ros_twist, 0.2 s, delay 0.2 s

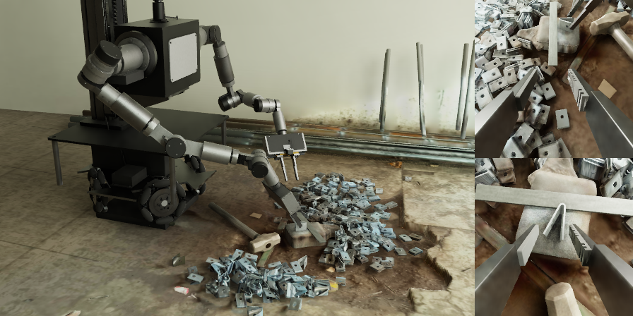R 520 -16 52, 37 33 -87, 67 -74 0, 36. L 450 171 141, 38 -52 -77, -81 -59 0, 37. Camera 906 -1674 910, -32 88 -34, 94 35 0

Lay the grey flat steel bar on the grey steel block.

right_twist: {linear: {x: -0.033, y: -0.020, z: 0.129}, angular: {x: 0.00, y: -0.01, z: 0.00}}
right_gripper: {position: 0.037}
left_twist: {linear: {x: 0.000, y: 0.000, z: 0.000}, angular: {x: 0.00, y: 0.00, z: 0.00}}
left_gripper: {position: 0.037}
